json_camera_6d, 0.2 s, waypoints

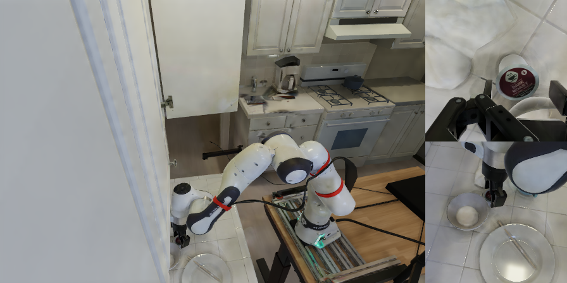R -161 477 1084, -12 84 52, 58 49 -65, 69. Camera 1082, 0 -80 -60
{"arm": {"position": [-0.161, 0.477, 1.084], "rotation": [0.807, -0.223, 0.547, 0.578, 0.487, -0.655], "gripper": 0.069}}

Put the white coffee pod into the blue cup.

{"arm": {"position": [-0.162, 0.485, 1.089], "rotation": [0.806, -0.223, 0.548, 0.579, 0.487, -0.654], "gripper": 0.069}}
